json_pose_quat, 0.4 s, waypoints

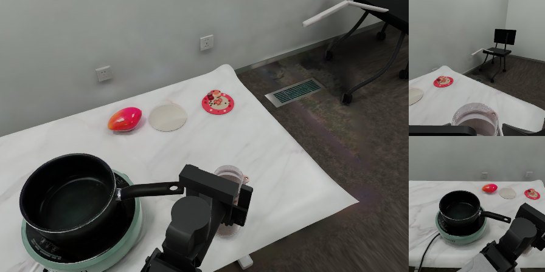R 304 92 185, 95 30 -8, 31 -95 0, 73. Camera 1 -122 745, 49 45 -74, 67 -74 0
{"arm": {"position": [0.304, 0.092, 0.185], "rotation": [0.105, -0.727, -0.113, -0.669], "gripper": 0.073}}

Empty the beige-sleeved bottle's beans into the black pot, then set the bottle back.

{"arm": {"position": [0.315, 0.097, 0.183], "rotation": [0.109, -0.711, -0.116, -0.685]}}
